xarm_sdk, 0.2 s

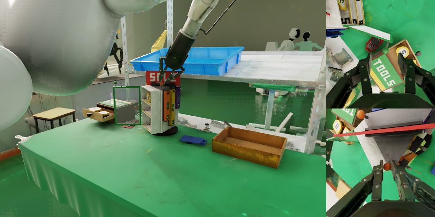R 400 -33 253, 4 51 -86, 38 -80 -46, 16. L 373 221 286, 1 -18 -98, -79 60 -11, 52. Camera -435 -534 422, 82 49 -28, 51 -86 0
right.set_servo_cartesian([400.0, -32.7, 253.5, -151.7, -13.2, 18.5])
right.set_gripper_position(143)
left.set_servo_cartesian([372.7, 221.4, 285.8, -173.5, -7.7, -128.2])
left.set_gripper_position(461)

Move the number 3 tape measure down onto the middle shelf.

right.set_servo_cartesian([400.2, -33.0, 253.3, -151.7, -13.3, 18.4])
right.set_gripper_position(133)
left.set_servo_cartesian([350.2, 223.7, 288.7, -170.8, -15.2, -126.2])
left.set_gripper_position(493)
